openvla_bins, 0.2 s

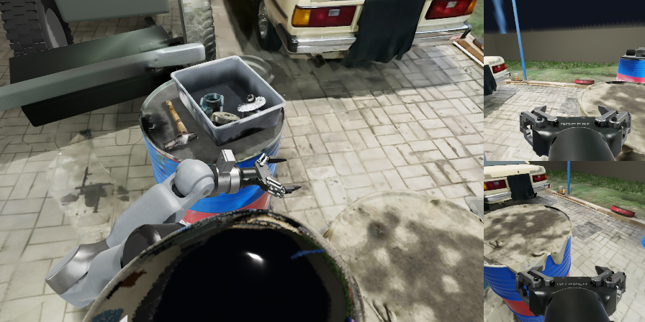R 503 599 406, 47 -13 87, 82 44 -37, 102. L 150 34 890, 92 -6 39, 31 73 -62, 102. Camera 866, 0 -66 -75

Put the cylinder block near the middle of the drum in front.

128 128 128 128 128 128 255 124 123 131 135 124 134 225
